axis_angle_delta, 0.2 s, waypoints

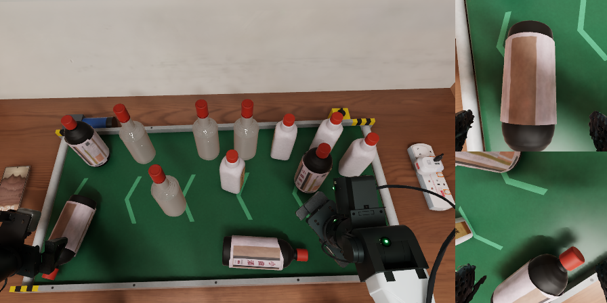R 247 -221 189, 37 11 -92, -70 -63 -35, 95. L 235 391 161, 61 -14 -78, -22 -98 1, 94. Camera 78 -37 843, 48 1 -88, -1 -100 -2

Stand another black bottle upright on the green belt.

right position: -0.5 0.9 0.3; rotation: 0.27 0.50 -0.82 14.0; gripper: 9.5
left gripper: 9.5
